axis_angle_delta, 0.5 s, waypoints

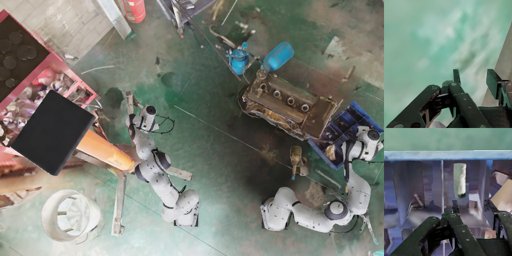R 411 -804 178, -1 0 -100, -65 76 1, 37. L 587 667 70, -5 46 -89, -38 81 44, 40. Camera 1 7 2567, 21 10 -97, 2 -99 -10

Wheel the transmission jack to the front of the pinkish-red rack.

right rotation: 0.62 -0.28 -0.73 0.1; gripper: 3.7
left position: -1.2 3.2 -0.1; rotation: 0.17 0.55 0.82 1.9; gripper: 4.0
